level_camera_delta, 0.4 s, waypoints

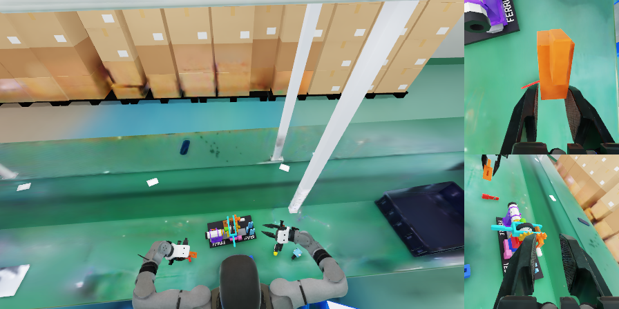R 136 863 314, -91 23 33, 17 -54 82, 22. L -239 1005 240, 42 91 6, -4 9 -100, 24. Camera 1129, -1 75 66, 100 1 0

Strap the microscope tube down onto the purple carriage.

R453474478539457485499 L646432532501526451476
